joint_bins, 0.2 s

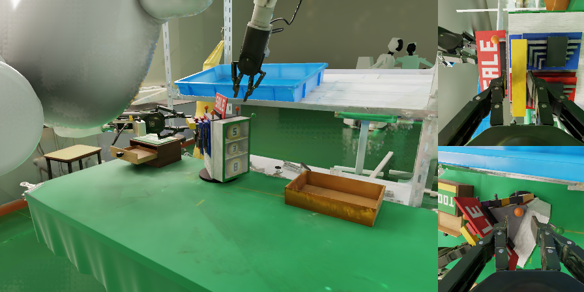R joints 150 -73 -121 52 -42 -73 112, 499 -67 295, 17 33 -93, 9 -94 -31, 33. L joints -44 37 59 -57 -7 71 148, 384 76 210, 53 -85 1, 1 0 -100, 32. Camera -435 -534 422, 82 49 -28, 51 -86 0

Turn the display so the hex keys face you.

128 128 128 128 128 128 128 85 128 128 128 128 128 128 128 89
